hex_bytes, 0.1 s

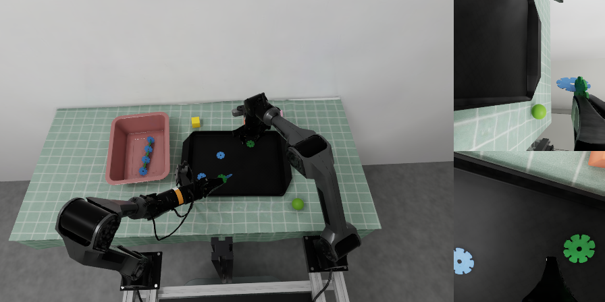R 80 882 554, -4 100 4, 97 3 26, 47. L -38 792 332, 84 29 46, 32 -95 2, 1. Camera 932, -1 87 49, 100 1 0

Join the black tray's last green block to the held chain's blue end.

7F88007FE80080080084A805800804800800800FFF
